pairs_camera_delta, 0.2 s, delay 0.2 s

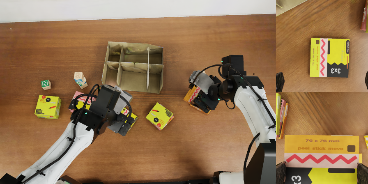R 224 13 846, -35 11 93, 57 -76 31, 77. L -74 84 833, 24 3 97, 84 50 -22, 99. Camera 899, 1 -37 -93

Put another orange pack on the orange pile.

R: position x=+43 y=+7 z=+46 rotation rx=+0.8 ry=-2.6 rz=-1.3 grip=-11 | L: position x=+128 y=+4 z=+12 rotation rx=+2.2 ry=+1.0 rz=+2.6 grip=+1
